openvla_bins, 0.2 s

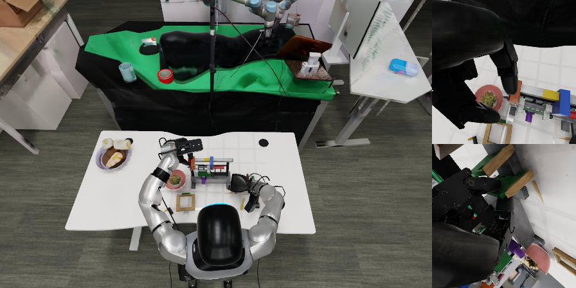R 100 211 1185, -3 10 99, -100 7 -4, 5, tips -8 82 124, 3 97 123, -44 50 62. L -116 71 999, 37 78 50, -28 61 -74, 30, tips -15 -67 126, -15 -108 125, -52 -47 58. Camera 1138, -1 -57 -82

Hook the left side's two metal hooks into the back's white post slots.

128 123 120 130 128 130 0 128 128 128 128 128 128 128 128 128 128 128 128 128 128 128 87 128 128 128 128 128 128 128 128 128
